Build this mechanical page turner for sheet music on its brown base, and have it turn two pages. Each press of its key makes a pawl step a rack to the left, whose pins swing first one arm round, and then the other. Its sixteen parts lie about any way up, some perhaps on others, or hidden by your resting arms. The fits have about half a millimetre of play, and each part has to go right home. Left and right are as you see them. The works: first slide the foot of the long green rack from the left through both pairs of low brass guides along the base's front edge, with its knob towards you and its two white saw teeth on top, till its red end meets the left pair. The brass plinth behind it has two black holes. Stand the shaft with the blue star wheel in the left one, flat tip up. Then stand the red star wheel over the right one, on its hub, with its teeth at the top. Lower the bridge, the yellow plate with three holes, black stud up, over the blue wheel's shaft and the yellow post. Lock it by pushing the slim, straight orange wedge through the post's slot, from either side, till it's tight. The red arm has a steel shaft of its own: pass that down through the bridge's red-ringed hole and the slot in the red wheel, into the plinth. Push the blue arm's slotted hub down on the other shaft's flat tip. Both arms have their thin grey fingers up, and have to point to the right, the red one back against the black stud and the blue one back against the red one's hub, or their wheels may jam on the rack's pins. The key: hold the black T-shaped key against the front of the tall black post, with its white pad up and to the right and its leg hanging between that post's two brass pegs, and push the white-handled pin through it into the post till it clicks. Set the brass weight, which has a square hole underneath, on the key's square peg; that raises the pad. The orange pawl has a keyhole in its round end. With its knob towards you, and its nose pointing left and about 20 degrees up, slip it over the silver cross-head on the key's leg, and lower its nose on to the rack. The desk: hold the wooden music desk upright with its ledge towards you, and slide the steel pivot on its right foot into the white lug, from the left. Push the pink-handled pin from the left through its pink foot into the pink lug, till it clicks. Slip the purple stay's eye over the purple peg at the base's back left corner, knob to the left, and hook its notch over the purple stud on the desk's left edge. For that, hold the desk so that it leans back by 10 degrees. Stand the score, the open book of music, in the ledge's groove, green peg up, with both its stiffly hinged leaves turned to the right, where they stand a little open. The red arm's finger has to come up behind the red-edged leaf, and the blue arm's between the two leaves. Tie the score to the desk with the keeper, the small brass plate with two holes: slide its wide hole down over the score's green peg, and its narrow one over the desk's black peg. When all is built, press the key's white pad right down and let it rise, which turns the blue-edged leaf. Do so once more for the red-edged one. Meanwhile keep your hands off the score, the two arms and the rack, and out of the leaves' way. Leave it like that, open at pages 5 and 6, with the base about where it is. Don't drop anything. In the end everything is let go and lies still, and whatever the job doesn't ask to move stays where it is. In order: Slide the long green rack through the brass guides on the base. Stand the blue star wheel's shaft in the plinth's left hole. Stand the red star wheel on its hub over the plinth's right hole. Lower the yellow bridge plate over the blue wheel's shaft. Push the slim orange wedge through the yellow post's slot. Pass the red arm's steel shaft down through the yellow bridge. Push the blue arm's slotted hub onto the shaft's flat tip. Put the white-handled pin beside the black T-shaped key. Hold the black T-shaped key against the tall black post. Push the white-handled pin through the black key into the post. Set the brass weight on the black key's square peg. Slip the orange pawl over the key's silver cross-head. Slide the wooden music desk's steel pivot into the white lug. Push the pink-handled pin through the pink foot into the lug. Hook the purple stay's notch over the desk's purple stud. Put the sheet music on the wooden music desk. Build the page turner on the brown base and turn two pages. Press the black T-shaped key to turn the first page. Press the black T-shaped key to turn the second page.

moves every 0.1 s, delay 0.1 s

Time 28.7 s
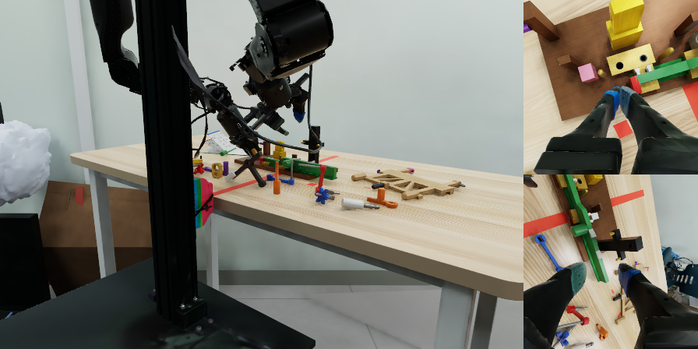C515 R519529454535568565571436528034e511488367 L500554493550580532547505412000e427495455

R504510473502518510500 L497501503
R503510473502517510500 L498501501
R502509474502517510500
R502509473502517510500
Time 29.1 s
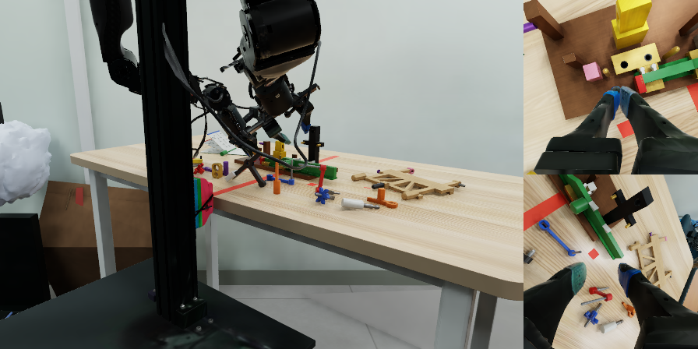C515 R521533442541572556585448504034e505486359 L499554494550580533548506412000e427494455

R501509474502517510500
R501508474502517510500
R501508476503517510500
R502508477503517510500e482495488
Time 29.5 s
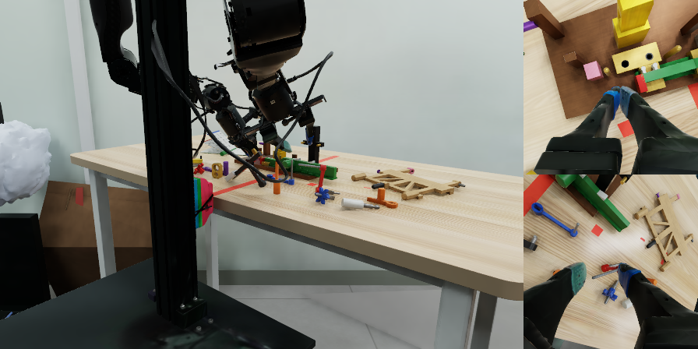C515 R521536432543576549590461481034e501483354 L499555494550580533548506412000e427494455

R503508477502518510500e482496490
R503508479503518511500
R504509482503517510500
R506509482503518510500
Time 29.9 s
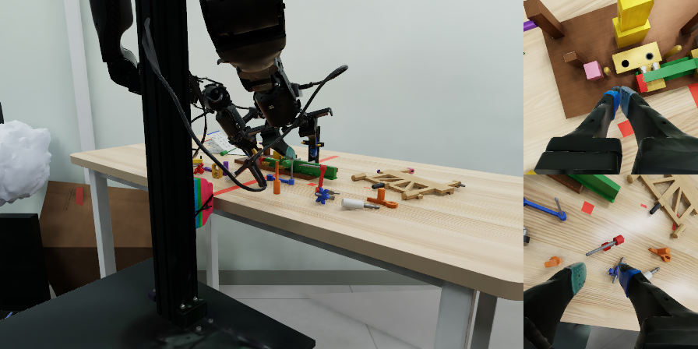C515 R522539425543580542588473461034e496482351 L499555494550580533548506412000e427494455

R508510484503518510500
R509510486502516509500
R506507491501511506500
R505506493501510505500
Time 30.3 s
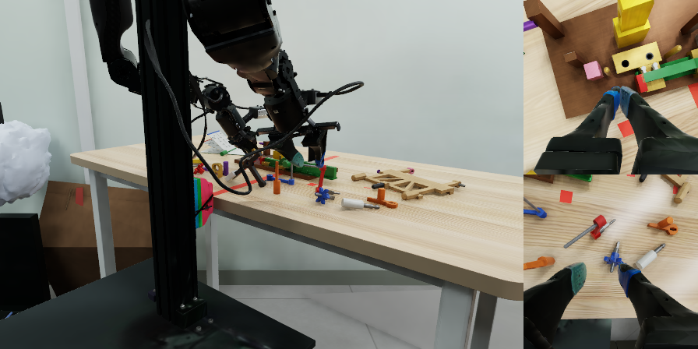C515 R526543419541584535579487440034e492482350 L499555494550580533548506412000e427494455

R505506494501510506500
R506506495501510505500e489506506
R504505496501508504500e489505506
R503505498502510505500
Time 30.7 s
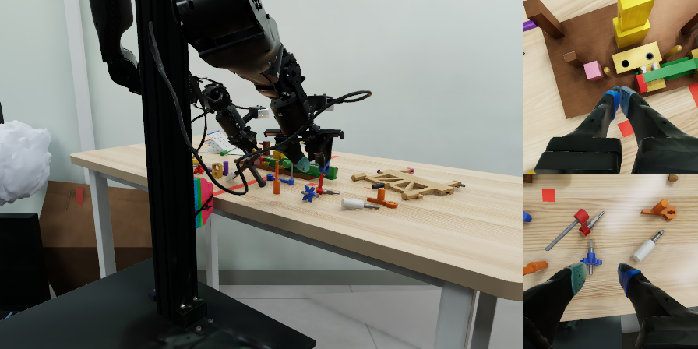C515 R527545417539587531572493431034e490483352 L499555494550580533548506412000e427494455

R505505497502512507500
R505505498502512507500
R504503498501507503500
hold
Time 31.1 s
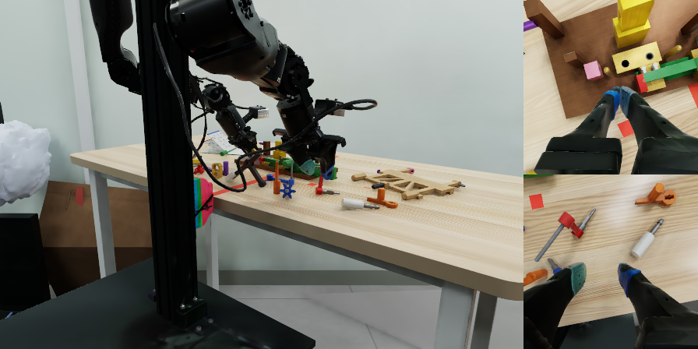C515 R529546417536589528563499422034e488485354 L499555494550580533548506412000e427494455

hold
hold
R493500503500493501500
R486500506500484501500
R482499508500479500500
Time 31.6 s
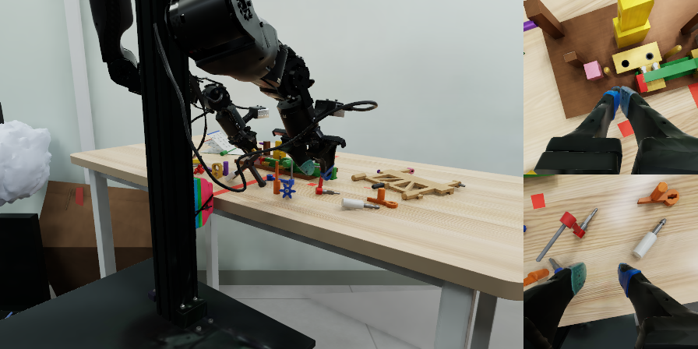C515 R528546417534589530567500425034e488485354 L499555494550580533548506412000e427494455

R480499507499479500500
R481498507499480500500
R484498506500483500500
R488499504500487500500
